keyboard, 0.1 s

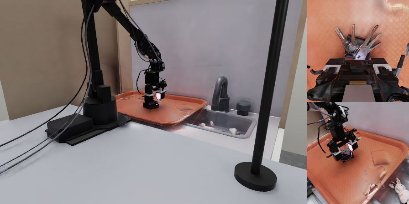R 5 209 748, 1 100 0, 65 -1 76, 36. Camera 257, 0 29 96, 100 1 0

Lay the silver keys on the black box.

> r3 w1
